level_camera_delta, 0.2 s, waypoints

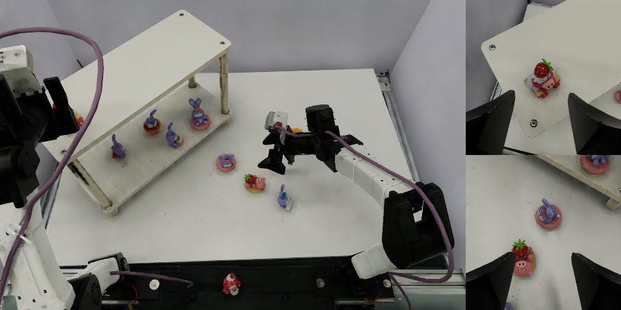R 84 804 487, -87 43 22, 21 -7 98, 66. L -352 518 402, -21 43 88, 97 0 23, 64. Camera 952, 0 86 51, 100 0 0

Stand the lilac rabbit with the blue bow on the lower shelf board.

R565520455489491502501 L499501502499500500500
